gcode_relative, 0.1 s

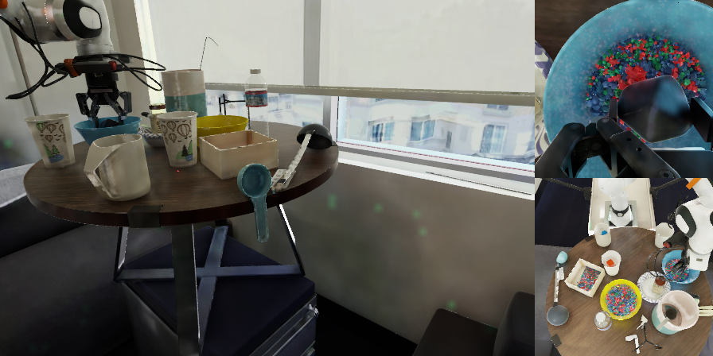R 536 287 50, -7 -5 -100, -60 80 0, 68. Camera 55 -603 234, 76 54 -36, 57 -82 -3

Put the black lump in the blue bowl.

G91 G1 X0.0 Y0.0 Z0.0 A0.0 B0.0 C0.0 S27.8
